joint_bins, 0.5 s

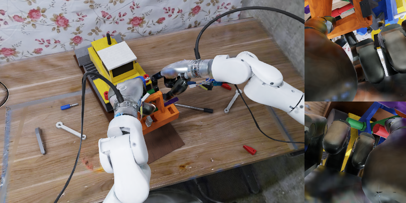R joints -32 -55 -32 -114 -12 -11 38, 540 -77 189, -14 70 -70, -98 -19 0, 16, tips 53 -141 240, 54 -166 239, 48 -134 149, 70 -130 139, 78 -143 115. L joints 46 16 45 -136 91 48 -65, 487 -24 261, 27 -45 -85, 94 31 14, 18, tips -23 143 236, -24 169 236, -7 147 143, 14 148 139, 24 161 123. Camera 64 92 893, 54 -16 -83, -29 -96 0

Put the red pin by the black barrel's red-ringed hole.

126 127 129 128 129 128 127 92 126 134 131 127 121 131 128 128 128 128 128 128 128 128 128 138 133 136 125 134 128 145 0 128 128 128 128 128 128 128 128 128 128 128 128 128 128 128
